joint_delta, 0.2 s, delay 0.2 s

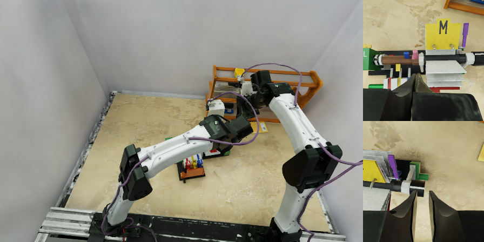R joints 16 116 118 -65 -8 -2, 442 -177 204, 42 25 -87, 32 -94 -11, 17. L joints -61 119 122 -71 -50 -60, 322 -25 231, 78 19 -59, 22 -98 -2, 0. Camera -83 53 819, 62 4 -79, 8 -100 2

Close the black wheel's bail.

R568541534509540569501 L475339288575550516500
